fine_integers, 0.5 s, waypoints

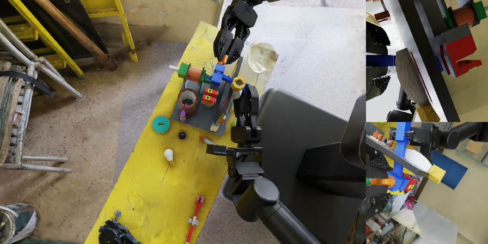R 352 -83 206, -7 99 -11, 83 12 54, 10. L 253 -40 163, 42 -90 13, -39 -5 92, 18. Camera 314 268 913, 9 -18 -98, -90 -44 0
35188,-8338,20583,-8726,-17361,-14961,985,25316,-3952,16295,14721,438,6735,1793

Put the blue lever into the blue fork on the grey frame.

35101,-8158,20783,-10962,-14930,-12012,0,25334,-3938,16278,14726,446,6742,0
